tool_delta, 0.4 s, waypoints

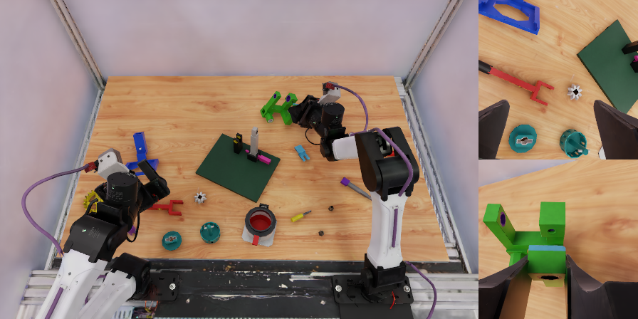R 172 873 720, -36 22 91, 84 49 22, 32. L -247 765 380, -7 57 82, 87 -37 33, 88. Camera 954, -2 86 52, 100 2 0

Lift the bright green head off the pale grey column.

R486507503500500500486 L500500500
